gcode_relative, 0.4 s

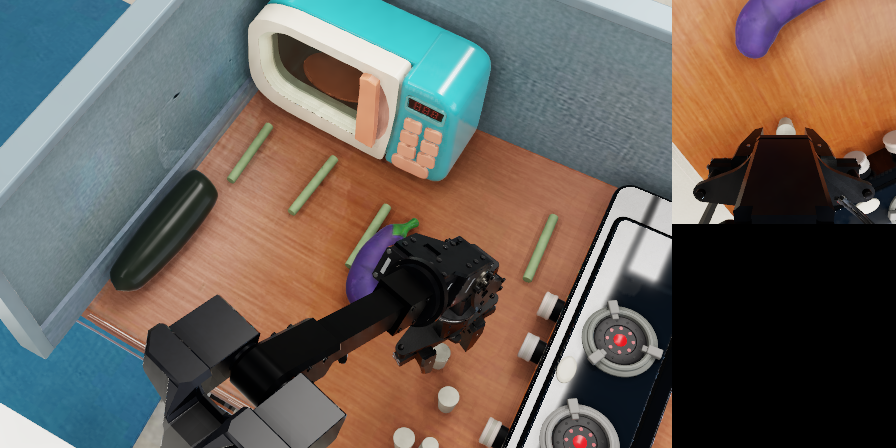R 316 -76 47, 1 0 -100, 88 -48 1, 38. Camera -11 -160 857, 42 25 -87, 51 -86 0

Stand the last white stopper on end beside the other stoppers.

G91 G1 X-3.3 Y-2.4 Z-8.2 A-0.1 B0.2 C-0.7 S38.5
